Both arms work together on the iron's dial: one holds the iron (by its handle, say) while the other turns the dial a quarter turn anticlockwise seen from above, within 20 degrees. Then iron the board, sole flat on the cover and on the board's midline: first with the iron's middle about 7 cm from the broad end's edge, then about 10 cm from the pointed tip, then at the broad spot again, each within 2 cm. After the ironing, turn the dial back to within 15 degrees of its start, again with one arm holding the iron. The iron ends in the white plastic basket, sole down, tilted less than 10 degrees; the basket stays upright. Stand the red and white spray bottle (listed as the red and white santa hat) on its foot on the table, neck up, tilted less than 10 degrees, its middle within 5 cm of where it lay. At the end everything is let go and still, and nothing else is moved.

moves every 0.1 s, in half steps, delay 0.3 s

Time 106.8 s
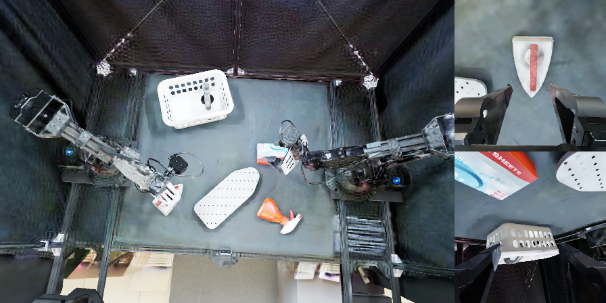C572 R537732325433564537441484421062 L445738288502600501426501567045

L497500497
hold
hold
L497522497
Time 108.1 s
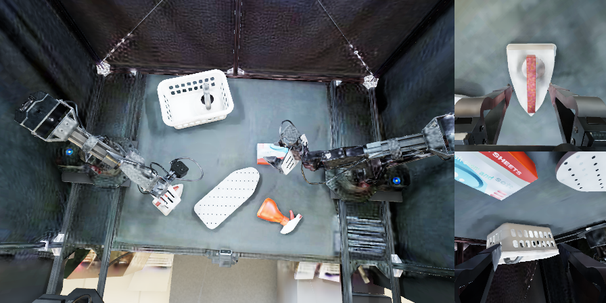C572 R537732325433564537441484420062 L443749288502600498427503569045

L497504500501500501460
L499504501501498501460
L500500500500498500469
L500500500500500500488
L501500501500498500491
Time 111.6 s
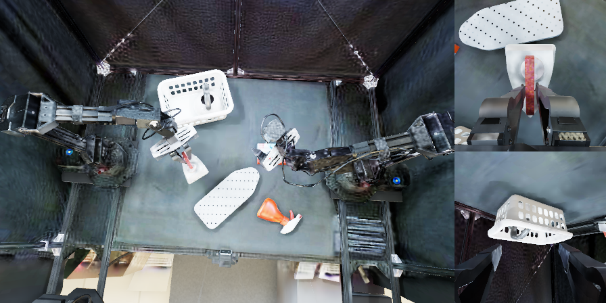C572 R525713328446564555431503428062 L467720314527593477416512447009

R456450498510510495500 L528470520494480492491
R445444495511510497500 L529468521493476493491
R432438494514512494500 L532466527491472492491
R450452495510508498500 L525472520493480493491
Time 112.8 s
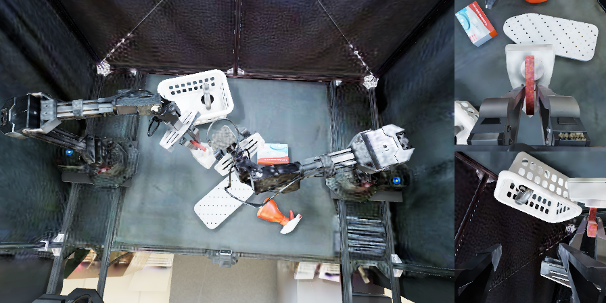C572 R498695324469557576422530445062 L476712324540590480444506418009

R484498488507506501500 L522474518495484493491
R489504503506506503500 L522474518495484493491
R490508507506506503500 L522474518495484493491
R493504510504506504500 L520476516497488494491
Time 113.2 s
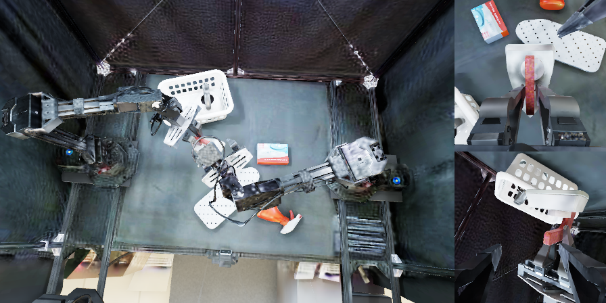C572 R493699318475554581421537451062 L479709326543589482455504411009

R495498509505506507500 L518476513497490494491
R495494512503506508500 L516480512497490494491
R495492512502506507500 L515478511497490494491
R495492512503504506500 L516478512497490494491
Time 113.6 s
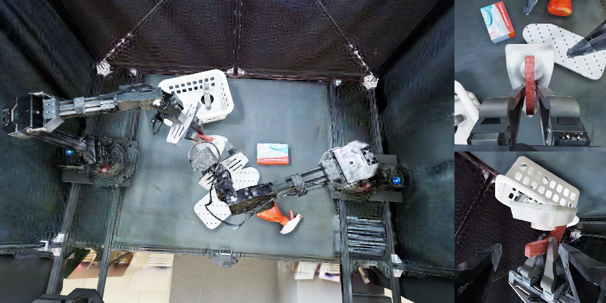C572 R492704318478552583421541454062 L481708328545588483461502408009

R495492512503504506500 L516478512498490493491
R498488511502504507500 L512480511500492494491
R500484511500504508500 L512480508500496494491
R500478511500504508500 L510480507500498494491
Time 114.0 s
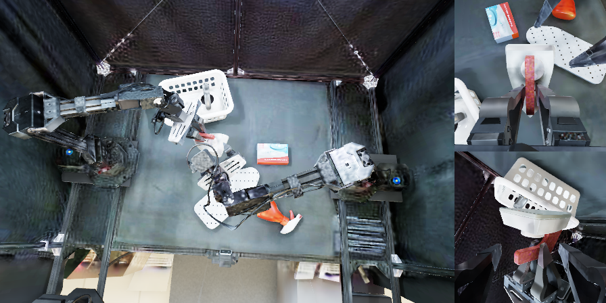C572 R491707318479551584421542455062 L482707329546588484465501406009

R500478511500504508500 L509482505500498494491
R500478511500504508500 L509482505
R500478508500504508500 L507486504
R500480508500502506500 L506490503
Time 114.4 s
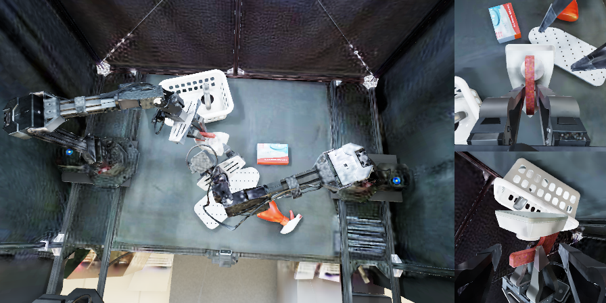C572 R491707318480550584421542455062 L483707330546587485467501406009

R502482507 L503496503
R502486504 L503496500
R501488501
R500492500
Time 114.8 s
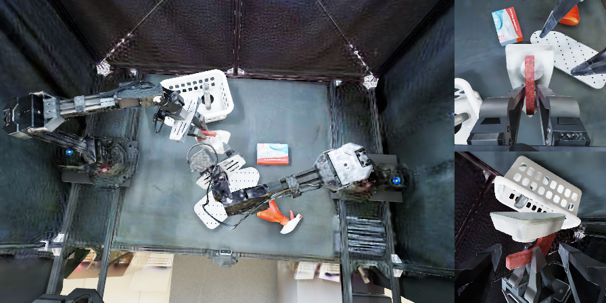C572 R490706319480550584420541457062 L483705330548587485467502406009

R500496500
hold
hold
hold
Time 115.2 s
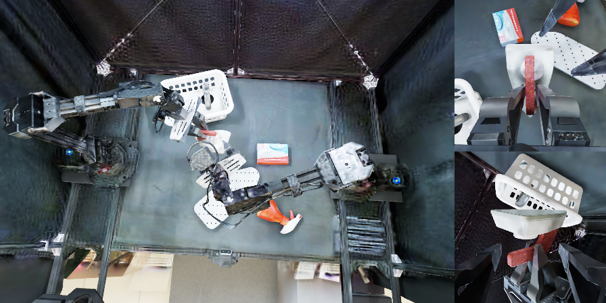C572 R490705319479549584419540457062 L484705331548586485467502406009

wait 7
R498504520497504503500
R496508531497504506500
R496512543497506506500
R497510533
R500516524
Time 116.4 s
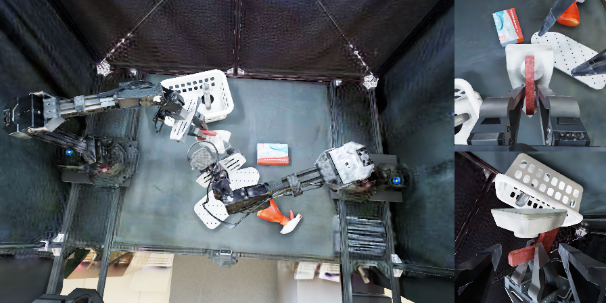C572 R490704321479550584418538457062 L484705331548586485467502405009

R499520518
R498520517
R499520518
R499522518
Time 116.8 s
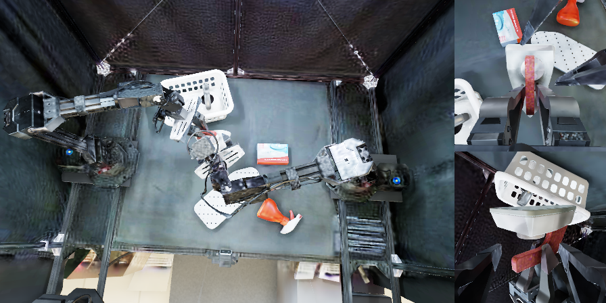C572 R489705326479550584416536458062 L484705331548586485467502405009

R501520517
R501516514
R500514508
R502512504
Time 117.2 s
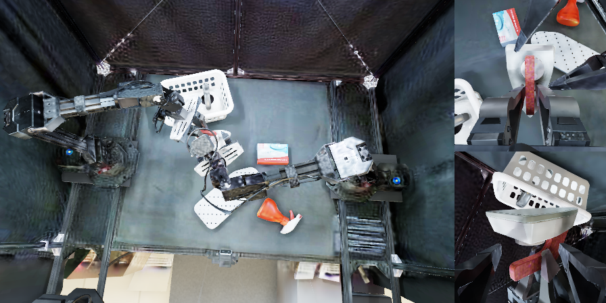C572 R489707328479550584416535458062 L484705331548586485467502405009

R501512501
R503512503
R501512501
R502510504
R501506501500500497460
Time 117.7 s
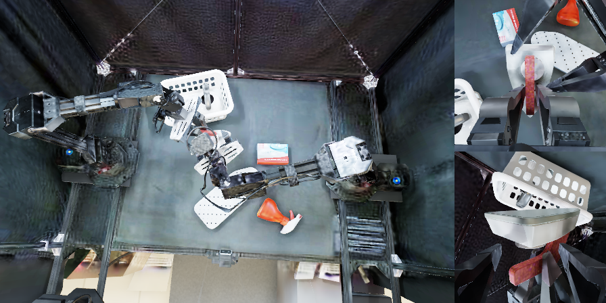C572 R489707329479550584416536458062 L484705331548586485467502405009

R500506503500500497461
R500504500500500500474
R500506500501500499491
R500504500501500499491
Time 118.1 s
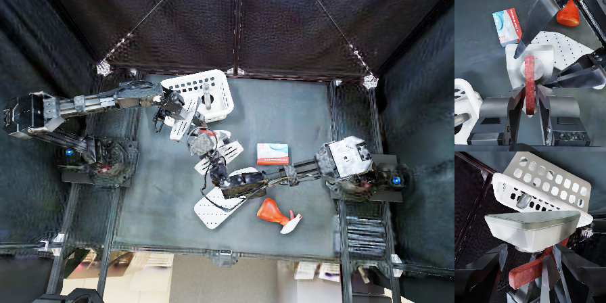C572 R489708329480550584417536458032 L484705331548586485467502405009

R499504499499500499491
R499504499493486502490
R499504499485470505490
R499504499479460505490
R499504499478458507490
R498506496478458507490
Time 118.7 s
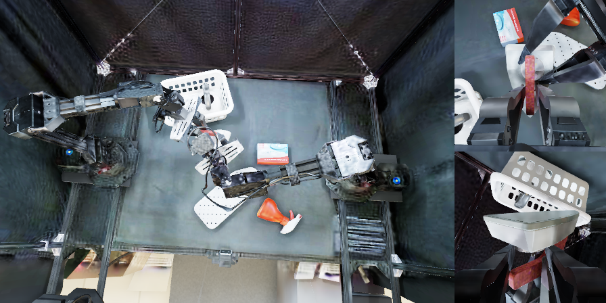C572 R488708329473552581419533451032 L484705331548587485467502405009

R497504494478458507490
R497504494478458507490
R498504496479458508490
R497506494478458509490
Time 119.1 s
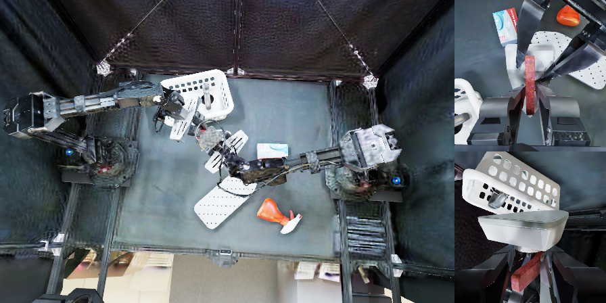C572 R488708329452560564433522429032 L484705331548586485467502405009

R497504494476460508490
R497504494476460508490
R498504493476460508490
R498504493475460510490
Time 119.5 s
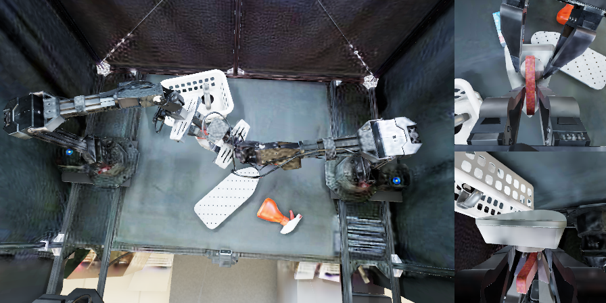C572 R488708329436565541453510412032 L484705331548586485467502405009

R497504492475462510490
R497504492472462510490
R497502492469462510490
R497504489469464510490
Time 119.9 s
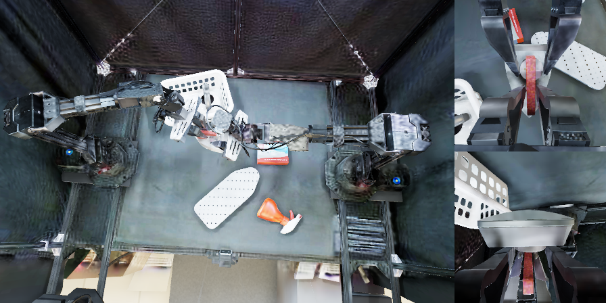C572 R489708328426565516478499402032 L484705331548586485467502405009

R495502490468464508490
R497504492469464507490
R497504494468464506490
R497506494469462507490
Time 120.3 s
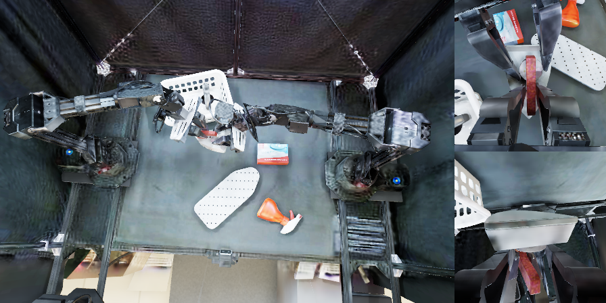C572 R489708328422562489504486401032 L484705330548586485467502405009

R498504493471462505490
R498506496479476502490
R497506497486488501490
R497506497493496499490
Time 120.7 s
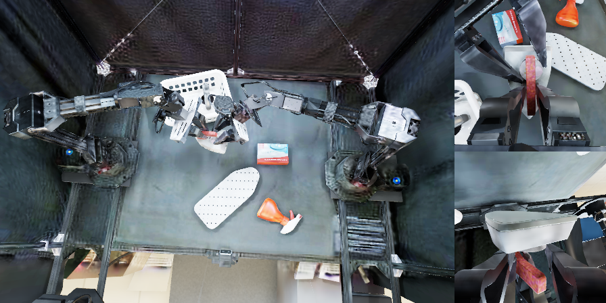C572 R489708327426555462527473408032 L484705330548586485467502406009

R498508496494498497490
R498504496
R498506496
R499506499
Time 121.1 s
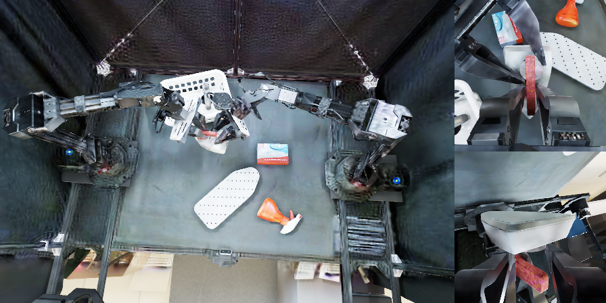C572 R489707327427553456532470410032 L484705330548586485467502406009

R500506500
R500506497
R500504500
hold
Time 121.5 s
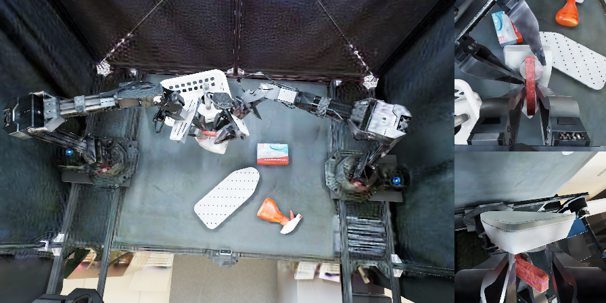C572 R489708327428553455532468411032 L484705330548586485467502406009

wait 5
R501504499
hold
hold
R500504497500500500522
R500504497500500500522
R499498499501500501515
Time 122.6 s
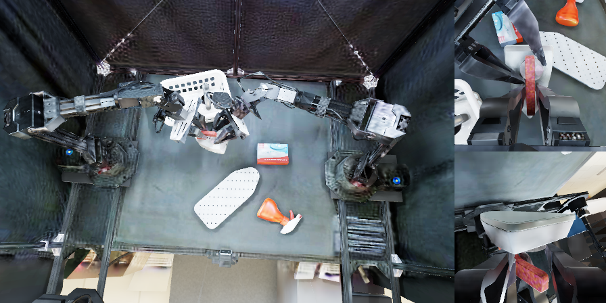C572 R489708327428553455532468411032 L484705330548586485467502406009

L501496493
L501498493
L503498494
L501498496
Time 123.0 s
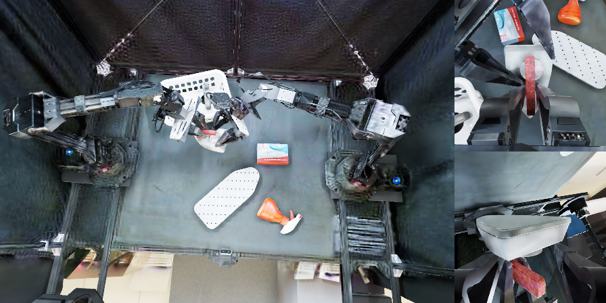C572 R489709327428553455531467411052 L483705331548587486468502405009

R520480513501500501508 L501498496
R539464525500500503508
R555454537
R559446549
R560444541 L498508487504514501492
R561440537 L499512477507526501492
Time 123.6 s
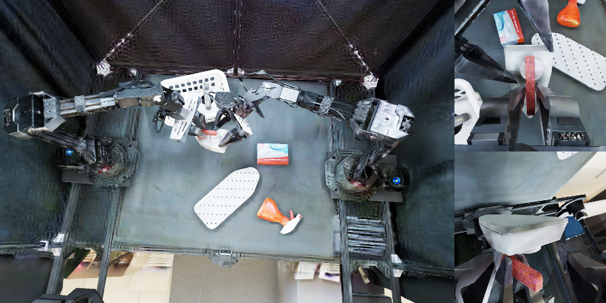C572 R494706330429554455532467411059 L484705331548586485468502405009

R548452528 L500514476507526501492
R526468516 L503522473507528504492
R509482502 L504528469510534504492
R501488496 L504532463512540505492
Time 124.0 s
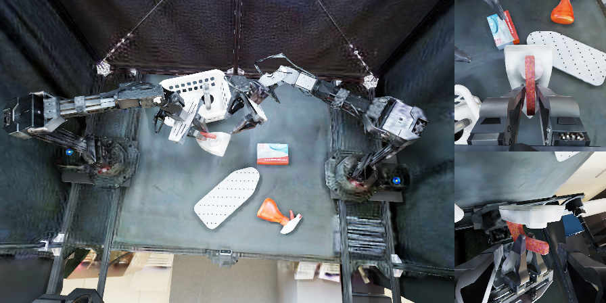C572 R504698337428554455532468411059 L483705327547586483457505410009

R501488499 L504528460512542505492
R500486497 L506528462514542505492
R500486497 L507528463513542504492
R500488497 L506530462513544504492
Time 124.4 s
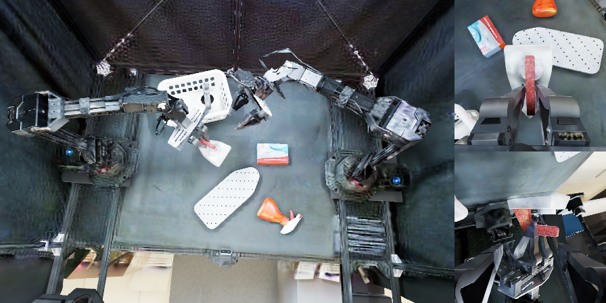C572 R505698338428554456532468411059 L484709321541588478438510422009

R499492499 L506530464514542505492
R500494500 L504530466514542505492
L504530463514544505492
R499496499 L504530463513544504492
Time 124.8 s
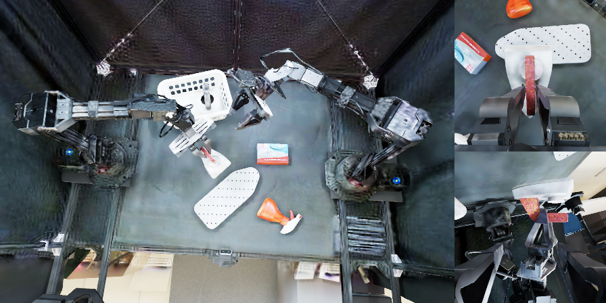C572 R505696337428553455532468411059 L484713314534591475420514442009

L504528466513542504492
L506530464514542505492
L504530463514542505492
L503528465513542504492
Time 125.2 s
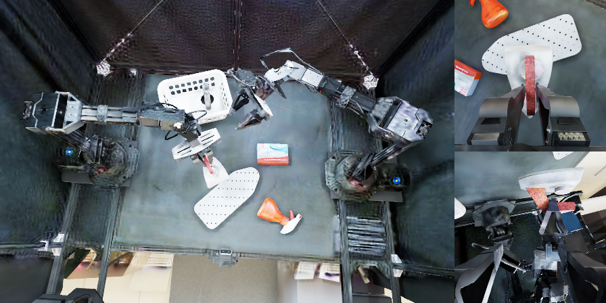C572 R505696337428553455532467411059 L484717307526593474407517466009

L503528465514542502492
L504528466516544504492
L504530466516544504492
L504528466516544504492
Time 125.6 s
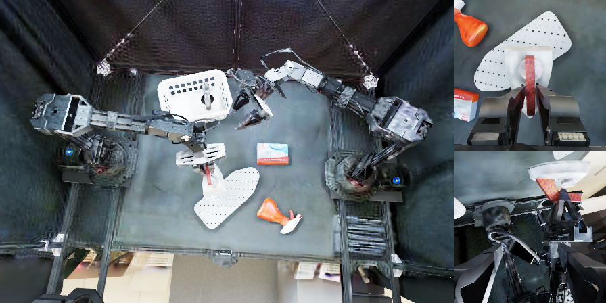C572 R505696337428553455532468411059 L485721300519595475402517492009

L503528467516542504492
L503530467514542502492
L503530467514544502492
L506528467514544502492
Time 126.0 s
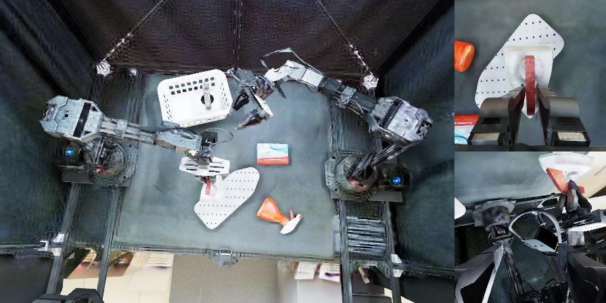C572 R505696337428553455532468411059 L485725293512597479403516519009

L507528469516542504492
L507528469514542502492
L506528470514544502492
L504530472514544502492
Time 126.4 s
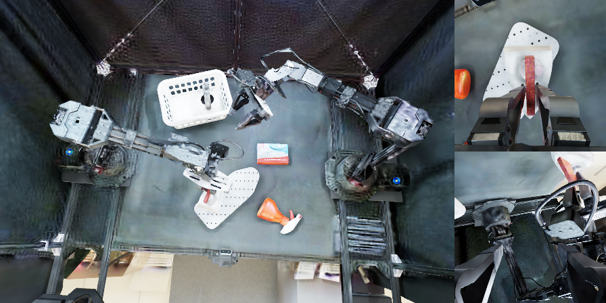C572 R505696337428553455532468411059 L485729287506599484412512545009

L504530472516542501492
L505534477513534501492
L503534481510524501492
L504532490507518501492
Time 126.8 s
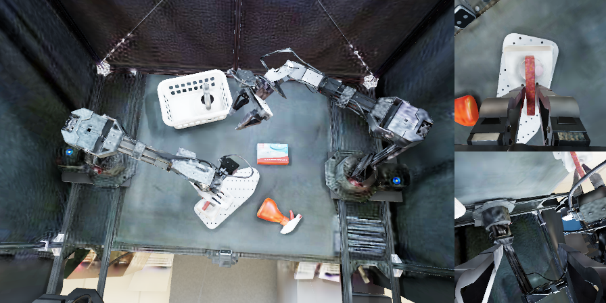C572 R505696337428553455532468411059 L486734281501600491426507567009

L506524497506512500492
L506520500504506498492
L504516501
L503520503
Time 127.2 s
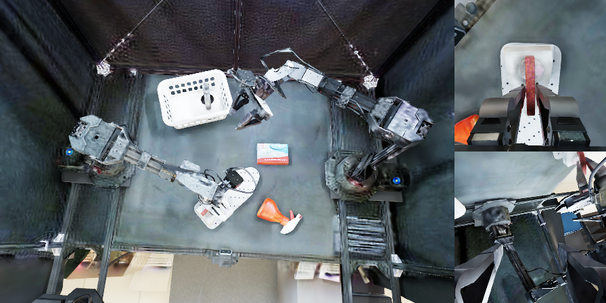C572 R505696337428553455532468411059 L485739277499600494435504576009

L500522506
L498526509
L493526507
L493522507
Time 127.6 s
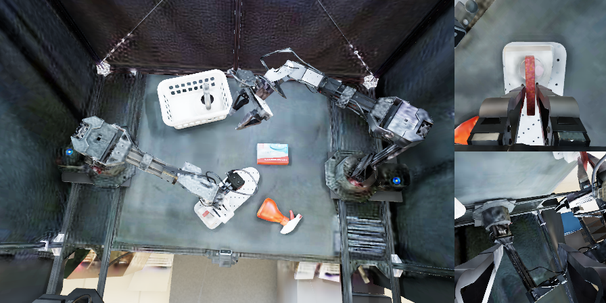C572 R505696337428553455532468411059 L487741276501600494435505576009

L493516507
L495516509
L495516509
L495514509
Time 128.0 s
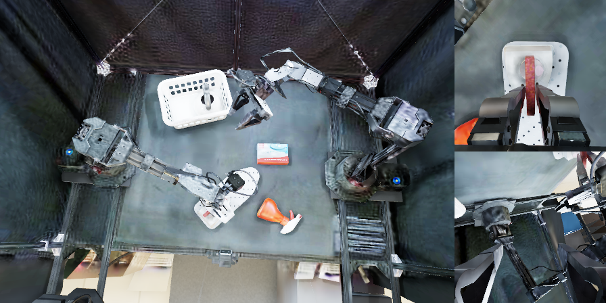C572 R505696337428553455532468411059 L487743276501600494435505576009

L495514509
L495512509
L495512509
L492512509
L492512509
L493512507
L493510507
L492512509504502504492
L493512510
L493512510503500506492
L496510510
L495510509
L493510507
L495510509
L493510507
L493490507
L495470509
L517470526
L551468542
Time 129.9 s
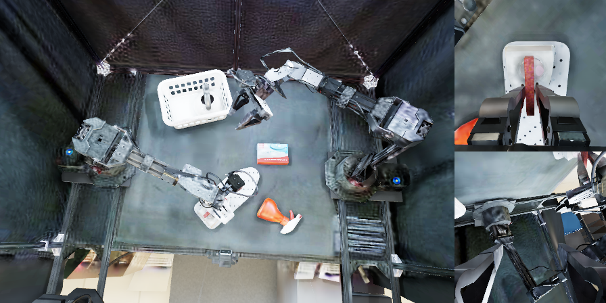C572 R505696337428553455532468411059 L487743276501600495436505577009

L550476538
L556482546
L560484547
L561484546
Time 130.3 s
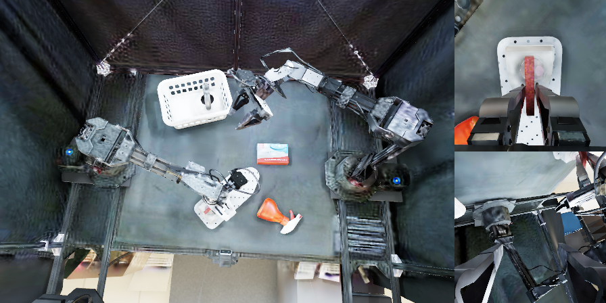C572 R505696337428553455532468411059 L490740281498600496436501577009

L562486551
L558486546
L551486539
L545486534
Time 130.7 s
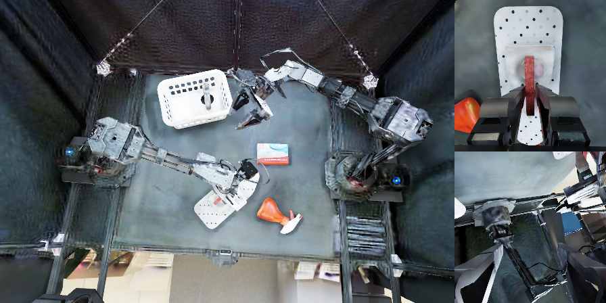C572 R505696337428553455532468411059 L498741289497600496436501577009

L536484525
L525492515
L516496506498500493492
L510498501498502493492
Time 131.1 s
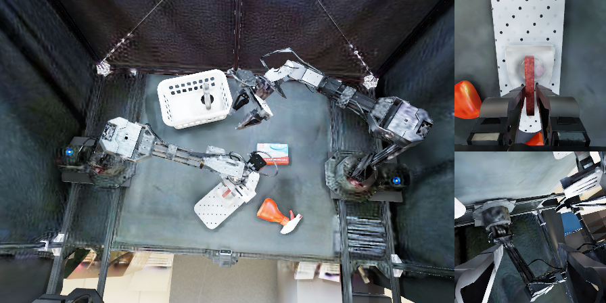C572 R505696337428553455532468411059 L504741294497600496436501577009

L506498503
L503502503
L503502503
L503508503
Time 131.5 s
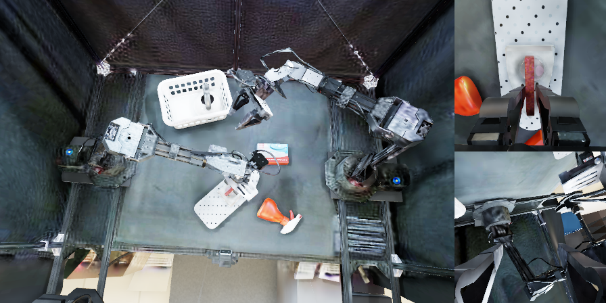C572 R505696337428553455532468411059 L505743294498600496437502577009

L504506501
L504506504
L504506504
L504506504
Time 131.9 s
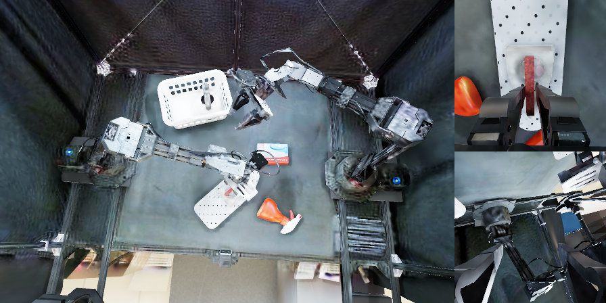C572 R505696337428553455532468411059 L505743294499600496437503577009

L506504503
L504506504
L504506504
L504506504
L506504503
L504506504
L504506504
L506504503
L506504503
L504508504
L504506504
L504506504
L506486503
L504466504
L482464484
L465464465
L472466466
L464466456498500493492
L454468452498498493492
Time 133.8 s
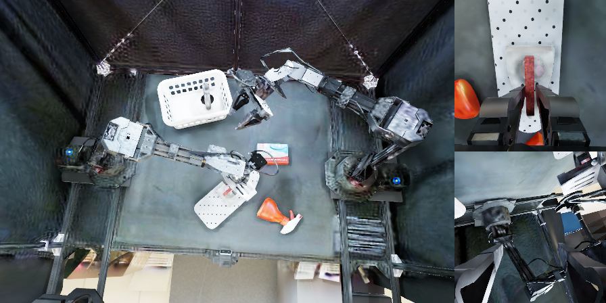C572 R505696337428553455532468411059 L502743293496600497436500577009

L453470454498498493492
L456470454498500493492
L460474458498498493492
L465476465497498494492
